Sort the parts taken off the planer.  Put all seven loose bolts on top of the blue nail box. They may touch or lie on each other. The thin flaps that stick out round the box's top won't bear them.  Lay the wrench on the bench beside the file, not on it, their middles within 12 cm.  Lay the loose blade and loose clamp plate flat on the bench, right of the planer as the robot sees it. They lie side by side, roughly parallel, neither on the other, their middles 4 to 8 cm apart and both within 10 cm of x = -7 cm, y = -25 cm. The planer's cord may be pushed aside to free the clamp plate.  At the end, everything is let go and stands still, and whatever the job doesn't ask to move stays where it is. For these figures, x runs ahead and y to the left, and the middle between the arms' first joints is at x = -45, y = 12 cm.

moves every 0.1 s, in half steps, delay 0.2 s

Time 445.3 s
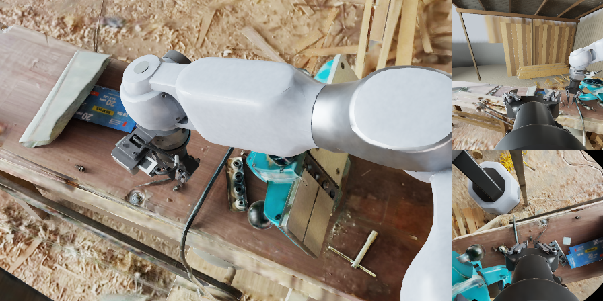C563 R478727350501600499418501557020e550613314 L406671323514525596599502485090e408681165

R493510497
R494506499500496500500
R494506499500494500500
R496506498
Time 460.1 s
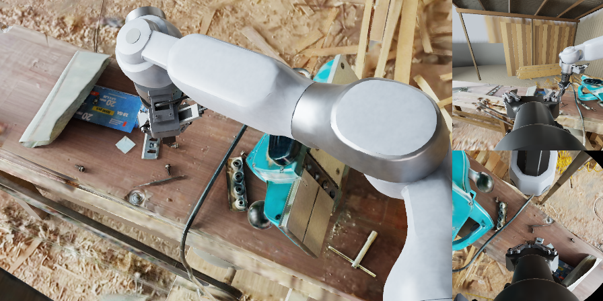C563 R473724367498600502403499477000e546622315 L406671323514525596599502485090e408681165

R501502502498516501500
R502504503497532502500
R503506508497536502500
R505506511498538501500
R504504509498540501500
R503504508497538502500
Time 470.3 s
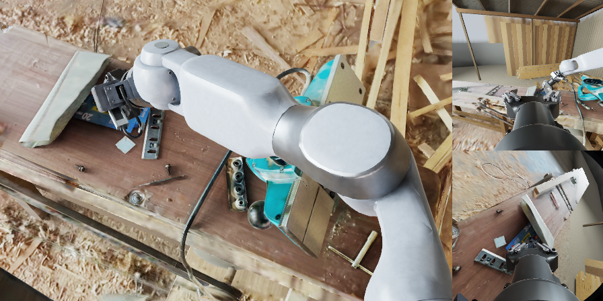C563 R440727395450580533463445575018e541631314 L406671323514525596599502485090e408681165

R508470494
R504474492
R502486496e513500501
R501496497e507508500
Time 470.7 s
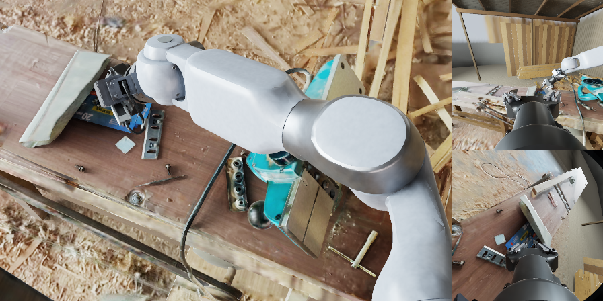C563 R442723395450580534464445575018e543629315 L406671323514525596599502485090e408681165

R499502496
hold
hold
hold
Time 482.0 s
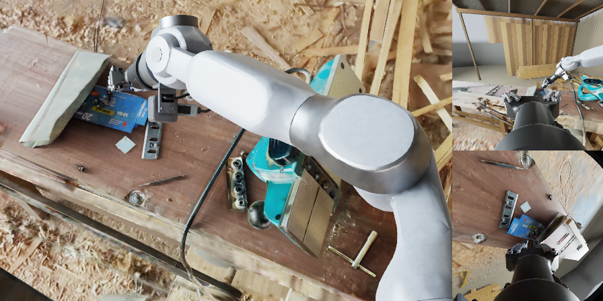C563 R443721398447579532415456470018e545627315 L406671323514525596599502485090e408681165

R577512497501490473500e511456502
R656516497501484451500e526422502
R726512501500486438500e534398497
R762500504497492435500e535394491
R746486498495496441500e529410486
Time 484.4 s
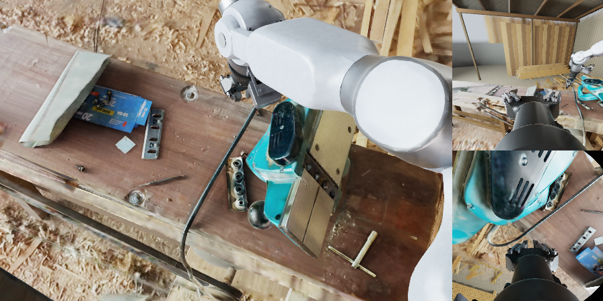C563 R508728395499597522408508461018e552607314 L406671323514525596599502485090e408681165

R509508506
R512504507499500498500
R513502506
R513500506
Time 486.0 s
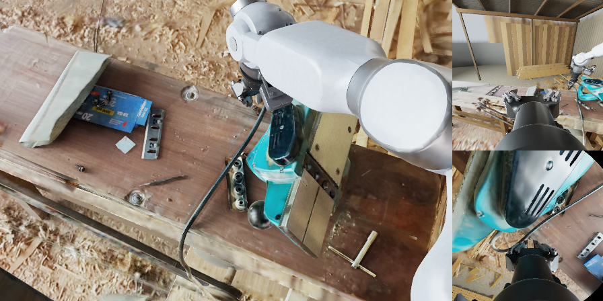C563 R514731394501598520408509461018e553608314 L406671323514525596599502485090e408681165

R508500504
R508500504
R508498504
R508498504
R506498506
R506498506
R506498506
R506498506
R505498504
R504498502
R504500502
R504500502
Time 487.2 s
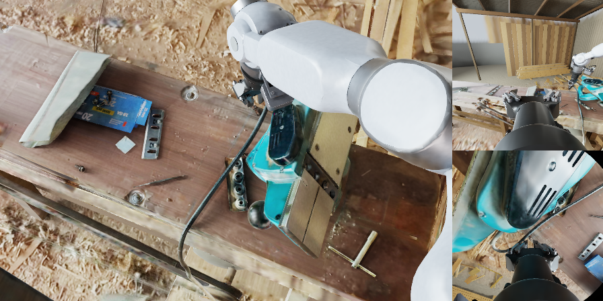C563 R514731394501598520409509461018e553608314 L406671323514525596599502485090e408681165

R504498502
R504498502
R504500502
R504500502
R504498502
R504498502
hold
R503508501
R503518501
R503520498
R502516499
R500506500500500500482
R500502500500500500482
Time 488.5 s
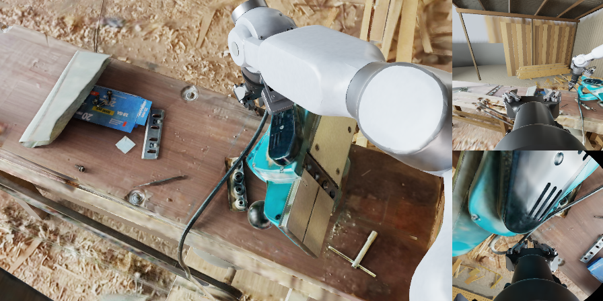C563 R515734394501598520408509461018e553610314 L406671323514525596599502485090e408681165

R497502499500500500490
R497502499500500500491
R497500499500500500491
R489496495
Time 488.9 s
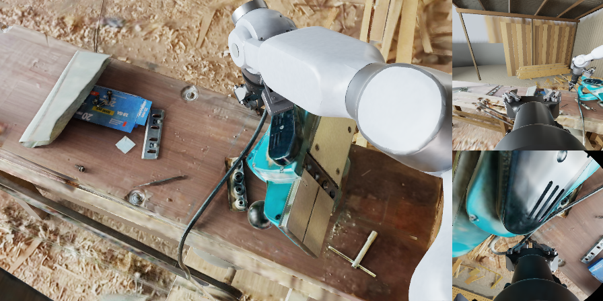C563 R515734394502598520409509461011e553610314 L406671323514525596599502485090e408681165

R479490490
R471486485
R467490483
R472492483
R473492484
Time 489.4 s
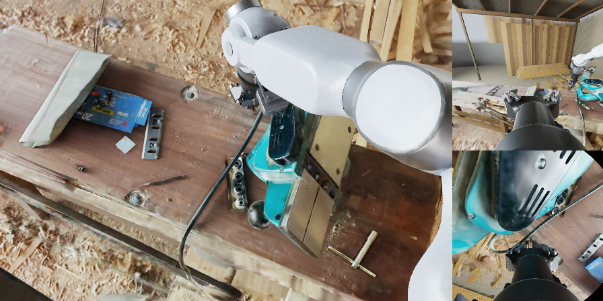C563 R512732393502598520408510461011e552608314 L406671323514525596599502485090e408681165

R477492487
R476488485
R474482486
R471478485
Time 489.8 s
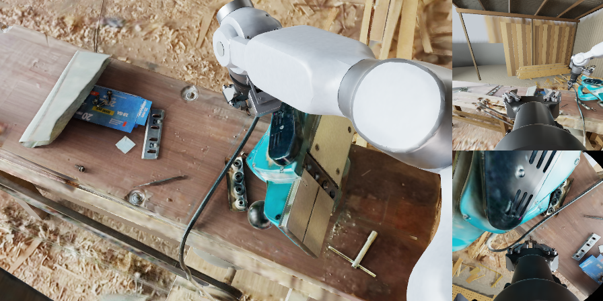C563 R510730391503598520408510461011e551606313 L406671323514525596599502485090e408681165

R472478483
R473478482e506492498
R476484485e509498499
R483494489
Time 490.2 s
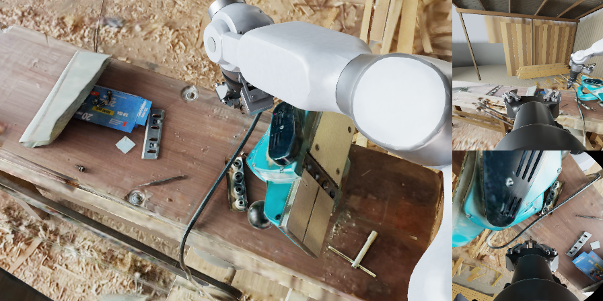C563 R506725390503598520408511461011e551604313 L406671323514525596599502485090e408681165

R492500491
R494502492
R493502493
R493500493
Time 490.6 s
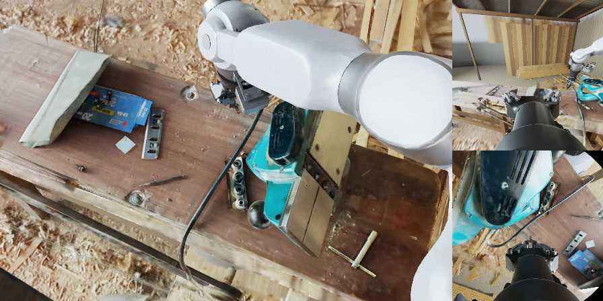C563 R505724389502598520408510461011e552603313 L406671323514525596599502485090e408681165

R493500493
R493500493
R493502493
R493502493
R494500494
R494500494
R495500496
R495500496
R495500496
R495502496
R495502496
R495500496
R495500496
R495502496
R496502498
R496502498
R474504500502500503491e497506502
R418508511508504516490e489526505
R352510519514508532490e482550509
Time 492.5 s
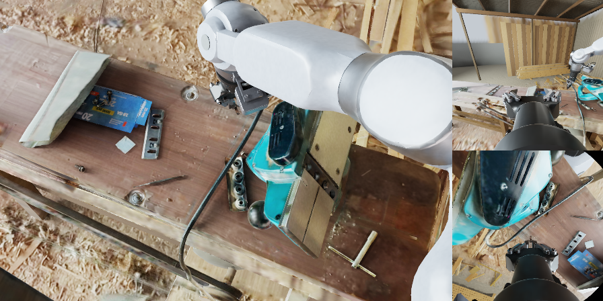C563 R503724389502598521408510461011e551606313 L406671323514525596599502485090e408681165

R312504524516514542490e478570510
R302494523514522551490e474582508
R319484524511528550490e476584504
R358480522505532544490e478580500
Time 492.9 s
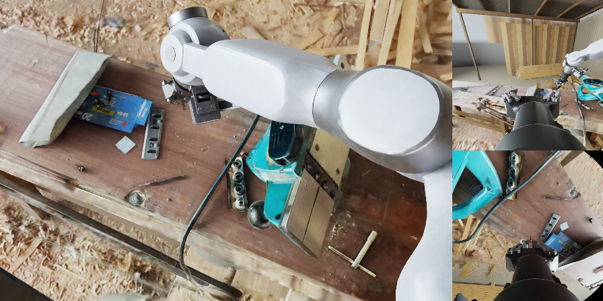C563 R467725393477592533405487471011e547616314 L406671323514525596599502485090e408681165

R400482518503530537490e482564498
R447490514500520522490e491540497
R483498507498508508490e494516499
R497498507
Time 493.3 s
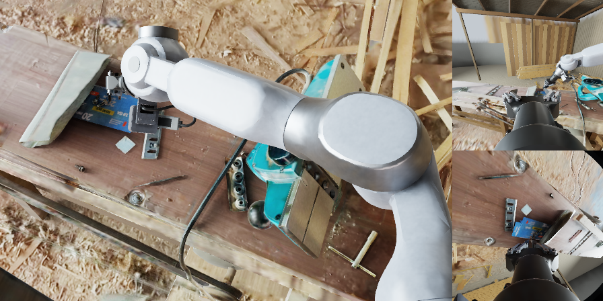C563 R445721397462583541408464488011e544628315 L406671323514525596599502485090e408681165

R502498506
R502498506
R501500504
R501500504
hold
R502500503
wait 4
R498508504
R497516507
R498522504
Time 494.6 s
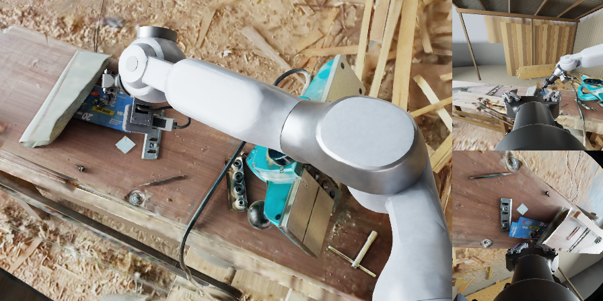C563 R445721398462583541408463489011e543630314 L406671323514525596599502485090e408681165

R499518503
R498514504
R498514504
R498514504
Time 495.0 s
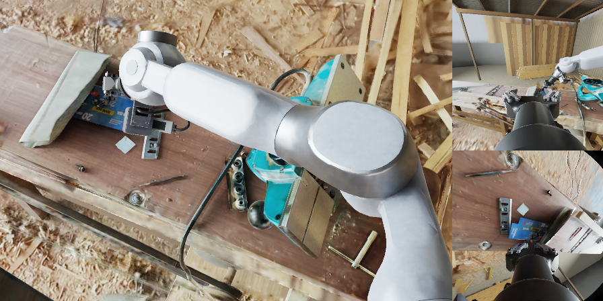C563 R444725398462583541408463489011e541632314 L406671323514525596599502485090e408681165

R501508502500500500514
R501502502500500500508
R503488498502500499506
R506478494
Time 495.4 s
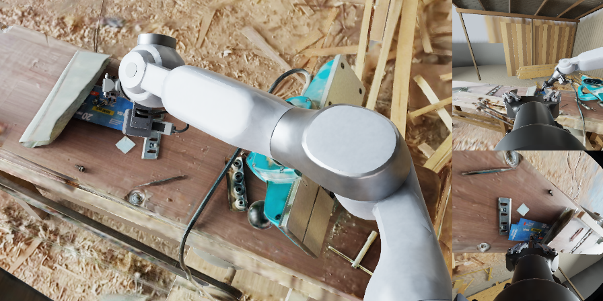C563 R444726398462583541408462489018e541633314 L406671323514525596599502485090e408681165

R502470489
R498474487
R496486491
R496496493
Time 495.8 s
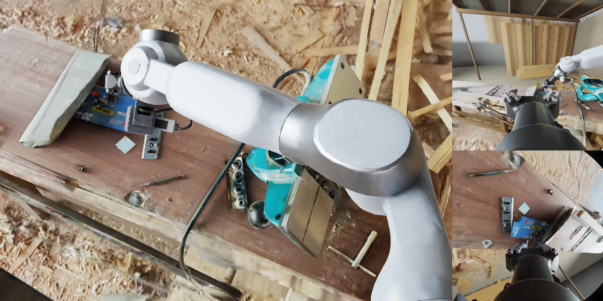C563 R446722398462582542408463489018e543631314 L406671323514525596599502485090e408681165

R496500493
R496500493
R494500494
R495500496
R495500496
R495498496
R497500495
R497500495
R495500496
R495500496
R497498495
R497498495
R498498494499502498500e498496501
R506494491499508496500e498486501
R518490481501516490500e497470502
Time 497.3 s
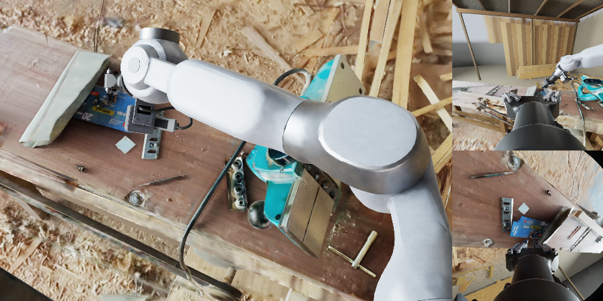C563 R447721398463583542407464491018e544629315 L406671323514525596599502485090e408681165

R536492464499524484500e497456502
R559498444495532477500e496448501
R585502422491538472500e494442499
R609504399488542467500e496436498
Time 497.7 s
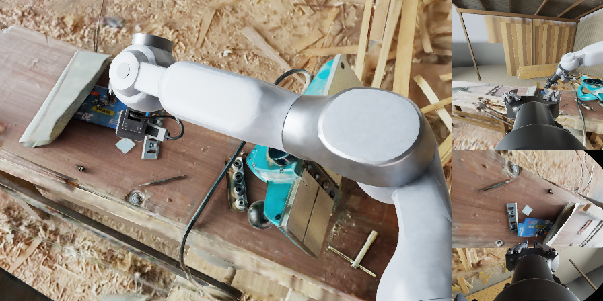C563 R457720393482587547404474511018e544621315 L406671323514525596599502485090e408681165

R629506379485544462500e496436493
R639502365482546462500e496438493
R638494361480544463500e499444491
R624486372482538466500e499452491
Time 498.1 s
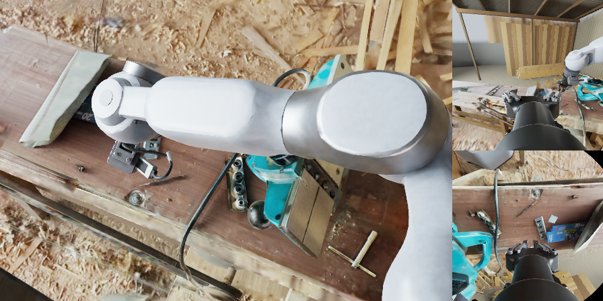C563 R484721370521591536412501547018e543610314 L406671323514525596599502485090e408681165

R592484396488528474500e499464491
R554488433493516483500e498478494
R521496470496504493500e498490497
R503500491
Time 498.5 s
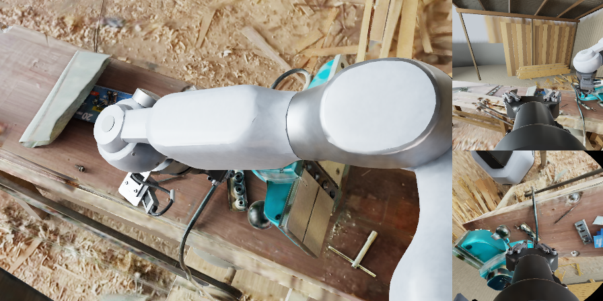C563 R505718349544587520427522565018e543602312 L406671323514525596599502485090e408681165

hold
hold
hold
hold
hold
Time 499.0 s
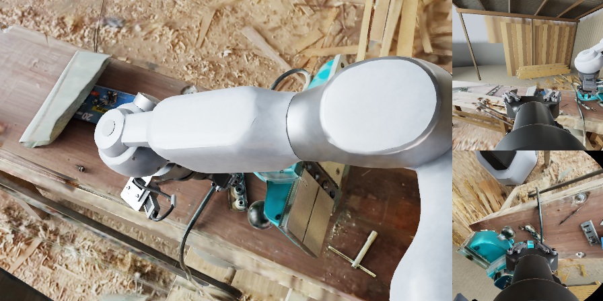C563 R505718348544587519427523564018e543601312 L406671323514525596599502485090e408681165

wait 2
R507510503
R512520504
R517526503
R512518504499500498500e491502501
R512518504e490502499
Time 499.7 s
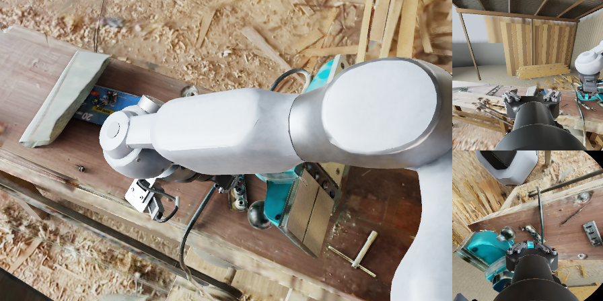C563 R507721349544588519427523564018e543602312 L406671323514525596599502485090e408681165

R514518510
R517522511501502497500
R512516511
R509516511
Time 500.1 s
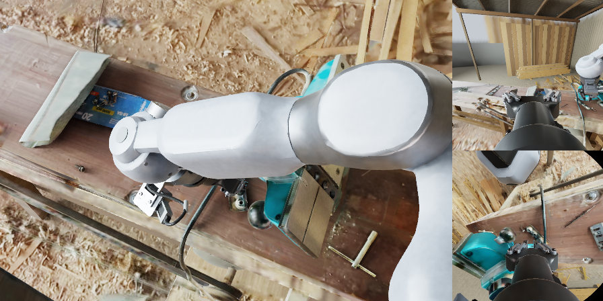C563 R510726348545587518427525564018e543604313 L406671323514525596599502485090e408681165

R512520511
R517526511499500498500
R512516511
R510516512
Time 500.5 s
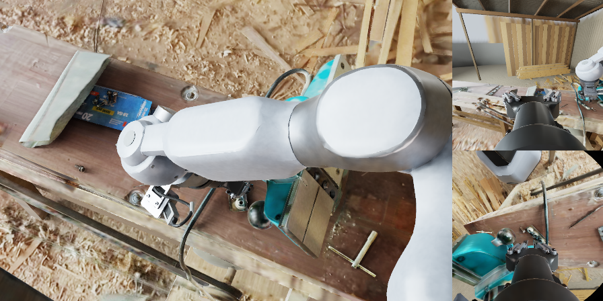C563 R512730349546587518427526563018e543606313 L406671323514525596599502485090e408681165

R510520512
R497514507
R481504503
R481498503
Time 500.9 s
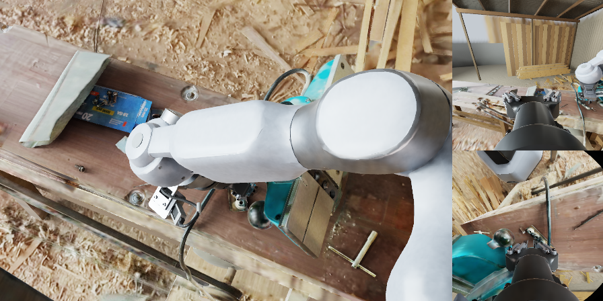C563 R514733350547587517427526563018e543609314 L406671323514525596599502485090e408681165

R481500503
R478500503
R478500500
R481500500
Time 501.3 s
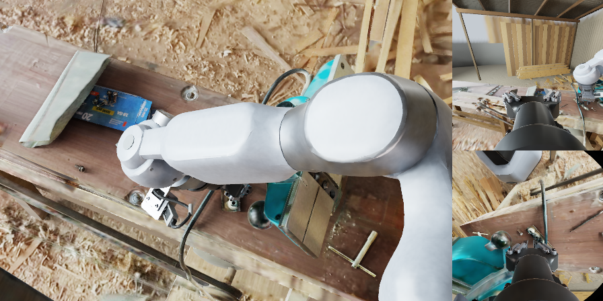C563 R510733349547587518427526563018e541610314 L406671323514525596599502485090e408681165

R481498503
R478500503
R483500504
R496490498
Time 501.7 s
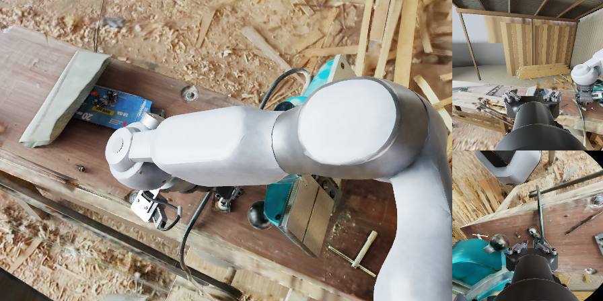C563 R506733349547587518427526563018e540612314 L406671323514525596599502485090e408681165

R504478495
R509474492
R508474487
R508474487
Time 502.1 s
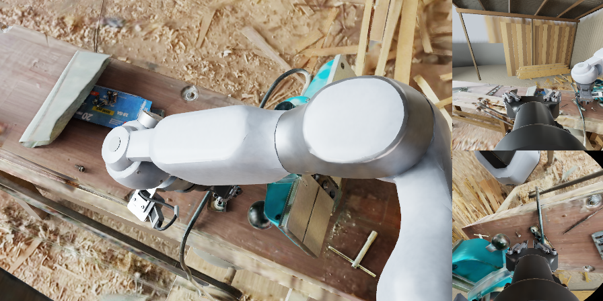C563 R507730348546587518427526564018e541611314 L406671323514525596599502485090e408681165

R504484492e494472494
R499494496e488482496
hold
hold
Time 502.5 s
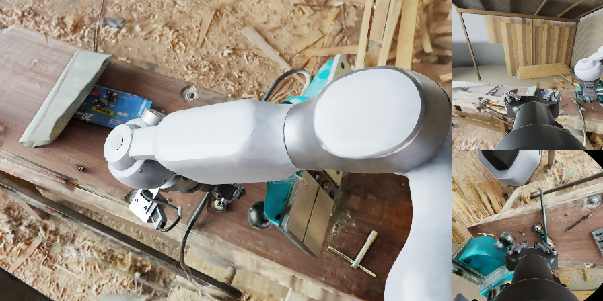C563 R508727346546587518427526564018e542607313 L406671323514525596599502485090e408681165

hold
R502502496490488499500
R503502493480476499500
R506502494476472499500
R504502495476472499500
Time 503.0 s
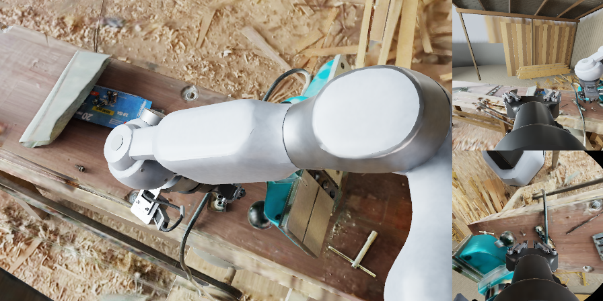C563 R508727345545588515422531554018e543606313 L406671323514525596599502485090e408681165

R503500498478472500500
R503500501479472502500
R504500499478474500500
R503502501478474500500e499496498
